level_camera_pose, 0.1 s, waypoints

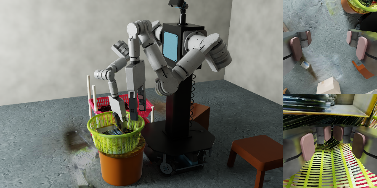R -133 938 1773, 15 98 10, -52 -1 85, 16. L -14 600 1335, 5 100 1, 40 -3 92, 102. Camera 1273, 0 34 94, 100 0 0
R467734693515598510448499585016 L496650584505600501540497592102

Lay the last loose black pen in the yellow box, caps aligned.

R472734691514599509448499585016 L496650584506600501540497592102
